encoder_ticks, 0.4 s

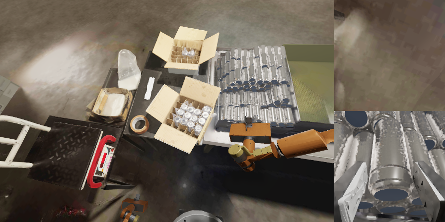R joints 50 93 -40 -90 46 98 112, 799 -169 86, 86 -29 -43, -7 -89 45, 32. L joints 73 99 -94 -81 8 44 -16, 296 458 -409, 11 -1 -99, 1 -100 2, 84. Camera 485 130 801, 41 16 -90, 12 -99 -12
2611,3105,1593,1024,2575,3167,3317,32,2880,3172,973,1124,2144,2550,1870,84

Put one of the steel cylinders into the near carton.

2630,3108,1603,1021,2596,3163,3314,0,2880,3172,973,1124,2144,2550,1870,84
